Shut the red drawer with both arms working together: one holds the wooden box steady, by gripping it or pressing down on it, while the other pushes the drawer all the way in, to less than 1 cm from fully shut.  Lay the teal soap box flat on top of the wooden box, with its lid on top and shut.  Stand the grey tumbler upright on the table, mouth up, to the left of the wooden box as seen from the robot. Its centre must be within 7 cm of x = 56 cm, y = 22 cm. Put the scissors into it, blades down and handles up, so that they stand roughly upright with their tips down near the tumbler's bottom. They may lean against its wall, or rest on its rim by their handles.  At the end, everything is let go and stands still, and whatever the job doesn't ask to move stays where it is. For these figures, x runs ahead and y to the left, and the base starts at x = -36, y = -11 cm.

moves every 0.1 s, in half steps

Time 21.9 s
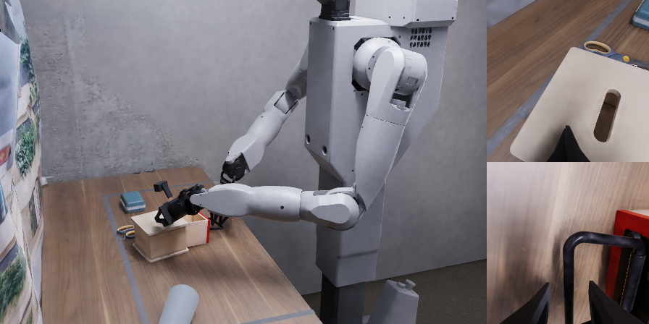C520 R474726700471593479420465451034e546640798 L425699657431556545555500584000e571668615 E500555

L497494501
hold
hold
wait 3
R500498500502498501466 L502508501
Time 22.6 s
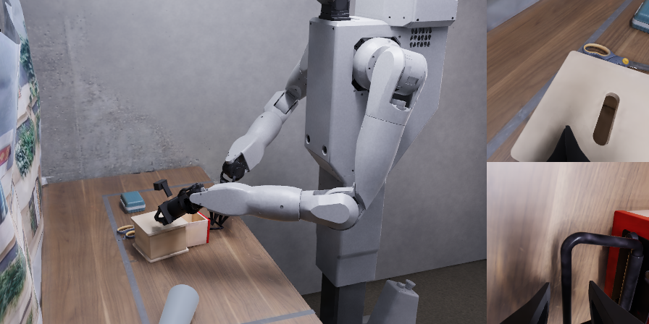C520 R474725699471593479421464451027e546641798 L425698657430556545555500584000e570668615 E500555

R500498500502500501466 L502518501
R500498500501500498480 L503522499
R498496499500500500492 L504522501
R500496500500500500492 L501516503
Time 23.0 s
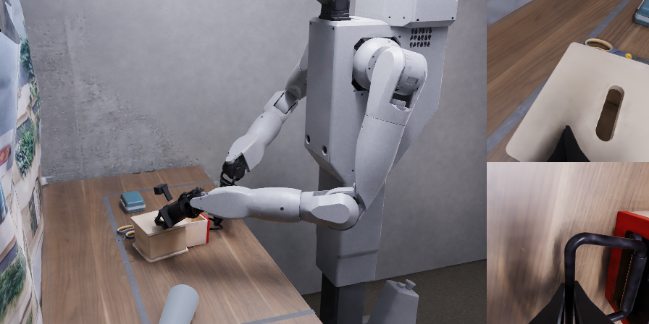C520 R474726699471594479421465450008e545641798 L425702657430556545554501584000e570668615 E500555

R500496500500500500492 L501514503
R498484499504500493492 L502514501e497496491
R496472499509500486492 L502514501e497496489
R477468488509500486492 L504514501
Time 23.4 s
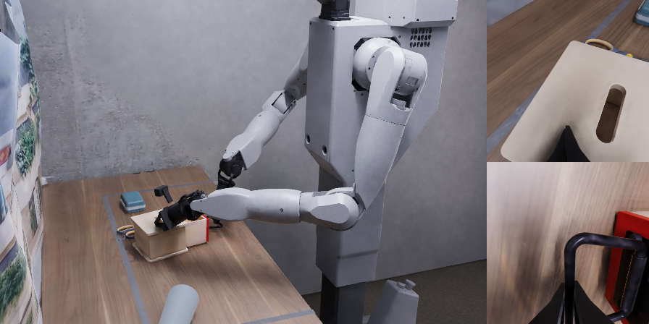C520 R474723699477596483419472448008e543641796 L424703657429554545554501584000e570668614 E500555

R463474479505500491492 L503510497
R446482465 L504510499
R438490458 L504508499
R437494456 L504510499
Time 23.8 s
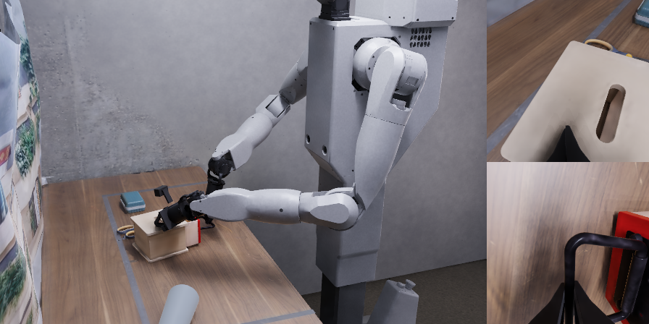C520 R466722694481597485418476448008e536644790 L424703657429554546555501584000e570668614 E500555

R435492455 L505510497
R442492460 L505508497
R447492463 L504508499
R462494475 L504508499
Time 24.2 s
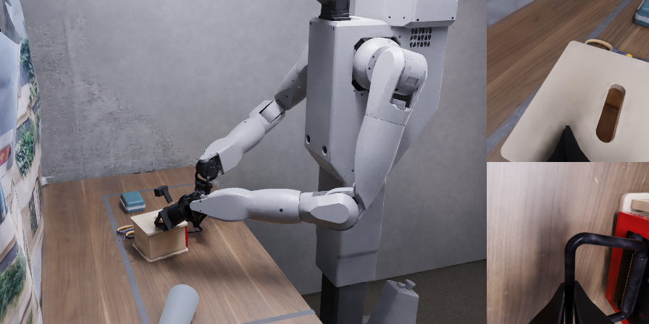C520 R455722688481597485418476448008e530647782 L424703657429554546555501584000e570668614 E500555

R475494481 L504506499
R481498487 L503506499
R483498488 L503506499
R487496489 L503504499e497496491
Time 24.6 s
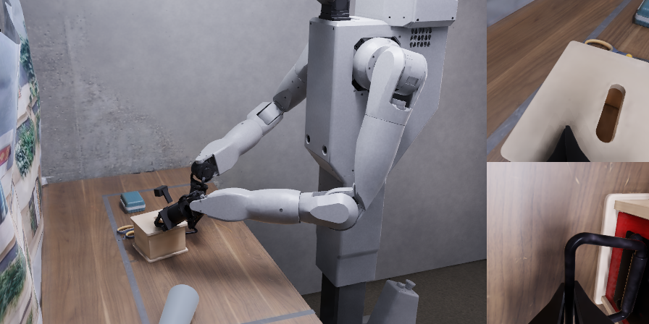C520 R452722686481597485418476448008e528648778 L424703657429554545554501584000e570668614 E500555

R494496494 L503504499e497496489
R496496494 L504504499
R497496497 L504504499
R497496497 L504504499
R497496497 L504504499
R497496497 L504504499
R497496497 L504504499
R497496497 L504504499
R499496497 L504504499
R499496497 L504504501
R498496499 L504504501
L504504499
R498496499 L504504499
L504504499
L504504501
L504504501
R498498499500500500540 L505478497499502497540
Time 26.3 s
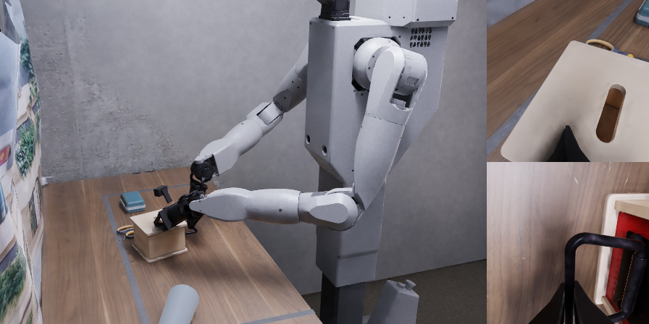C520 R452722685480597485418475448011e528649778 L424703658430555545555501584004e570668611 E500555

R498498499500500500540 L505452497499504497540
R503498503501502498540 L510434463491512495540
R512504508504502495540 L508416431488520498540
R517482512503502497540 L507422391480530498540
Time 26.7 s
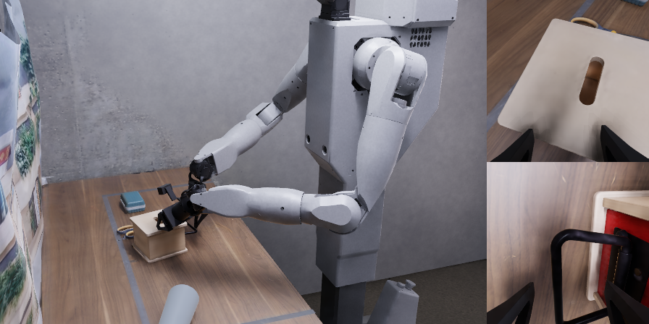C520 R450720685479597484418474448071e527648778 L432700652442565549564499577063e570666601 E500555

R517456512501500498528 L503432364474534496535
R509430524500500500510 L512444361471540493518e462426346
R497418541504504501500 L522452358472542491507e465416350
R463434568508510503500 L520452349469544492500e467408357
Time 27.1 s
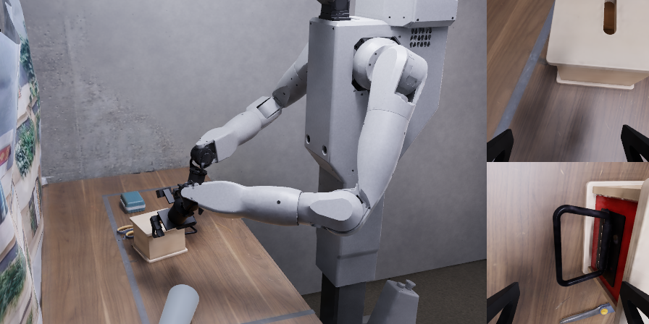C520 R450707689478597485418474449089e526643784 L438698630461578548580503560089e565655577 E500555

R438456587510512501500 L520456342466546493500e470402368
R421474600513514500500 L515458339466544495500e475404384
R411474603512514502500 L513462346467542498500e479412405
R409482598513512500500 L510470362468540500500
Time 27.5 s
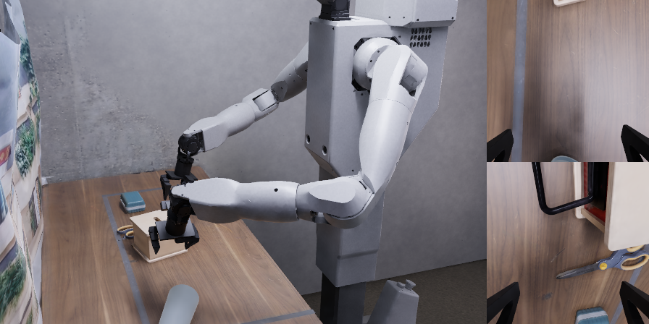C520 R436702707477597494414477454089e522637788 L444697600480591537594507534090e562640557 E500555

R413494598515512499500 L511478377470538503500
R411504597516510495500 L515490389472540503500
R410508595516508495500 L516494387472540503500
R405512595519508494500 L513494384472538503500
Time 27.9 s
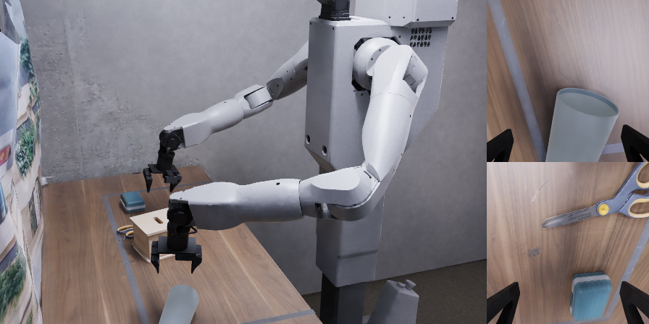C520 R418703727479598507411484458089e516634786 L450702576489597520599509507090e563632548 E500555

R412518589519508494500 L512492388473536504500
R414520583517508493500 L505486415480530504500
R414518583515508492500 L501486439484524503500
R414514583517508493500 L492482479495516503500
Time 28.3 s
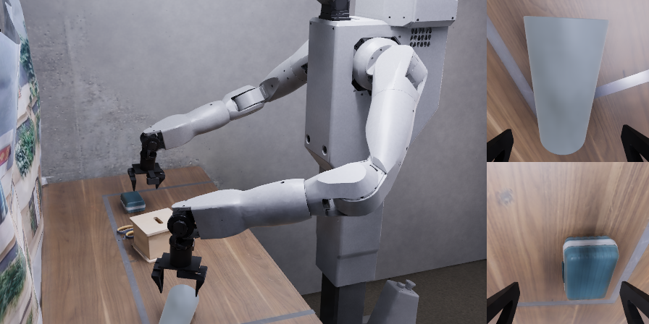C520 R401708745485597520408494461089e506632777 L455704556493600505599508491090e565627543 E500555

R412512581517508493500 L487478508501510503500
R429510561513506494500 L482476523504508506500
R444506543508504494500 L482476523503508505500
R470500520 L484478524503508503500
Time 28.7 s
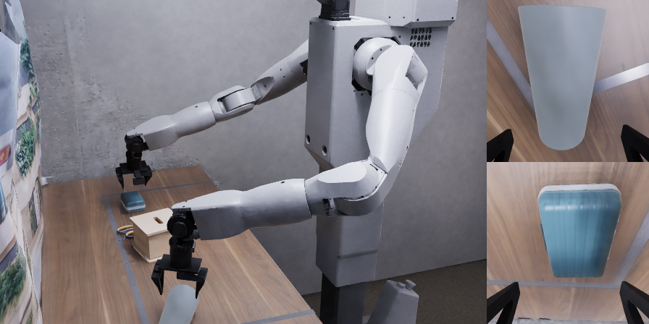C520 R389711757490595528407501464089e497630766 L455704556493600505599508490090e565626542 E500555

R489498501 L484478522505506504500
R499498496 L486480518503504503500
R504502501 L492488510
L496494505
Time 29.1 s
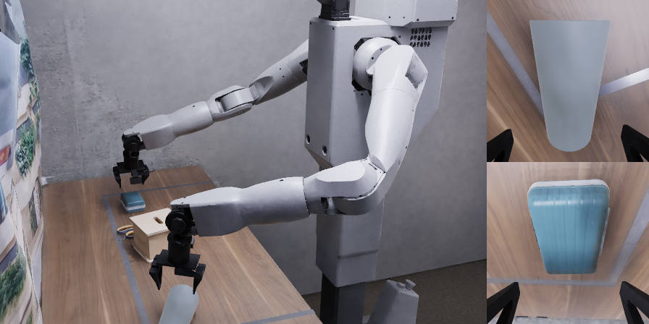C520 R387710756490595528407501464089e495630763 L453702558492599507599509488090e564626543 E500555

hold
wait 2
R501516498500498500500 L500518500
R501532498500496500500 L502538501
R503544499500496500500 L501554503
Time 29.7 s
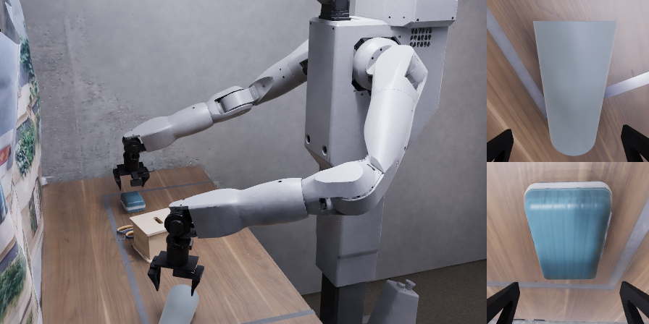C520 R387713757488595528408500462089e495630762 L452705558491599507599510488090e564627544 E500555

R502546494500496500500 L506562502498502499500
R502544494 L505560504
R503544497 L503552505
R501544496 L499544504
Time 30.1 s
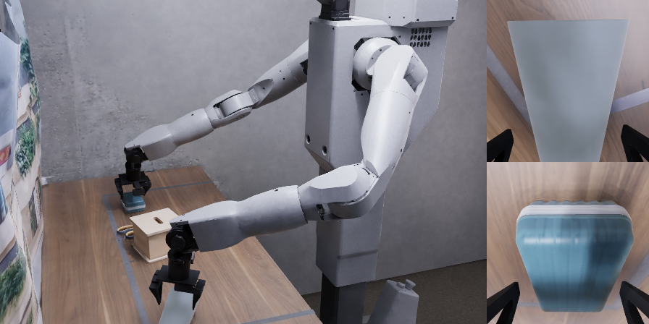C520 R388723757488595528408500461089e494633756 L452715559491599506599510487090e562631548 E500555

R501544498 L499544502
R499542496 L499544504
R496536492 L501546504
R497520491 L501530504
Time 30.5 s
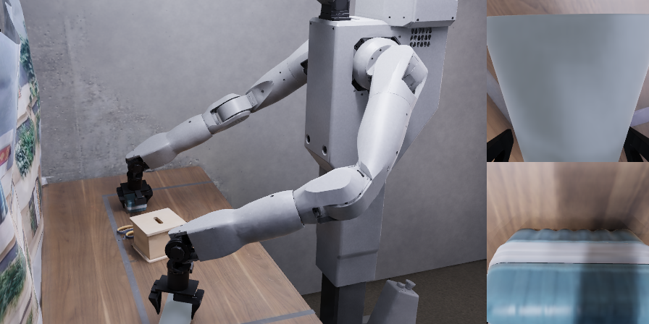C520 R388732757489595528408501460089e493634749 L451723559491599506599510487090e560633551 E500555

R496504492 L501512503
R500500500500500500500 L500500500 B500500500
R500500500500500500500 L500500500
R494496492
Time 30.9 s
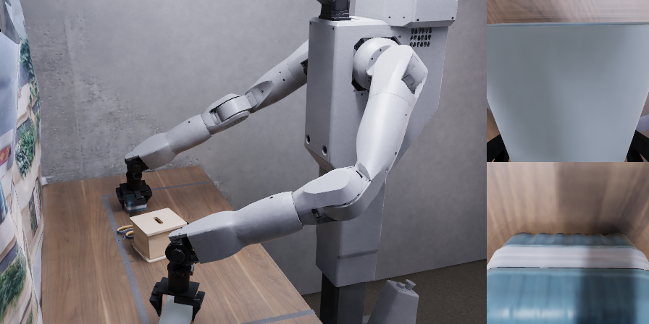C520 R388732756489595528408501460089e492634747 L452724560492599507599509487090e560634552 E500555

R495496496
hold
hold
R498496499500500500460 L500498500500500500460
